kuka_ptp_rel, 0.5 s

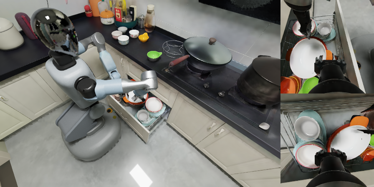R joints -145 -54 61 99 -34 -6 -24, 451 -218 219, 32 7 -95, 7 99 10, 20. L joints 150 79 -73 -100 -75 23 -6, 324 -79 231, 5 -37 -93, -99 8 -8, 66. Camera -108 -725 1334, 43 43 -79, 72 -70 1

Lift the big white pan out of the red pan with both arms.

R: PTP_REL {A1 -1.78, A2 -1.14, A3 0.59, A4 -2.20, A5 0.08, A6 -0.27, A7 0.85}
R: GRIP(20.0)
L: PTP_REL {A1 2.16, A2 0.08, A3 -0.47, A4 2.11, A5 1.99, A6 -0.20, A7 1.34}
L: GRIP(65.9)
